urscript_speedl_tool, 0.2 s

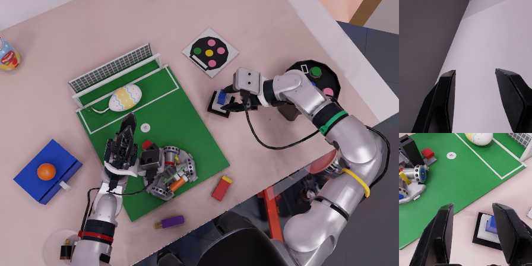R 62 778 348, -83 56 7, 7 -2 100, 38. L -131 621 228, 33 -80 50, -3 52 85, 38. Camera 915, 0 95 32, 100 0 0

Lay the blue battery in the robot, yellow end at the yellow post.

speedl(in_tool([-0.140, 0.047, 0.006, -0.26, 0.19, 0.23]), a=5) # right
rq_move(136) # right
speedl(in_tool([0.043, 0.010, 0.009, -0.04, 0.42, 0.16]), a=5) # left
rq_move(135) # left
